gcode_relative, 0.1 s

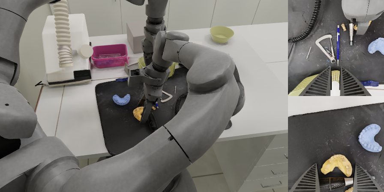R 417 82 24, -20 16 -97, 62 79 0, 88. L 569 165 102, 0 0 -100, -84 54 0, 20. Camera -19 -382 756, 49 51 -71, 72 -70 0

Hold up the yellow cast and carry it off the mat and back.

T1 G91 G1 X0.5 Y0.6 Z-0.1 A0.1 B0.1 C0.0 S74.5
T2 G91 G1 X0.0 Y0.0 Z0.0 A0.0 B0.0 C0.0 S19.9
